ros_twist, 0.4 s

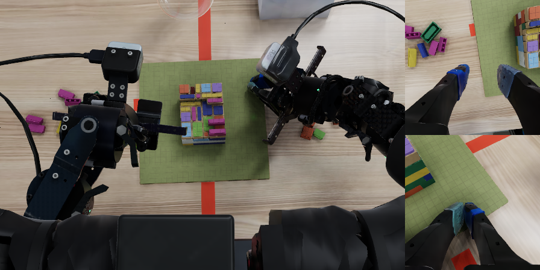R 316 -77 13, 42 67 -61, 85 -53 0, 0. L 245 99 88, 40 -7 -91, -16 -99 1, 31. Camera -15 -2 849, 29 1 -96, -3 -100 -1

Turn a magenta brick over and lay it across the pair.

right_twist: {linear: {x: 0.000, y: -0.001, z: 0.000}, angular: {x: 0.00, y: 0.00, z: 0.00}}
right_gripper: {position: 0.000}
left_twist: {linear: {x: 0.022, y: 0.202, z: -0.049}, angular: {x: -0.01, y: -0.15, z: 0.01}}
left_gripper: {position: 0.031}
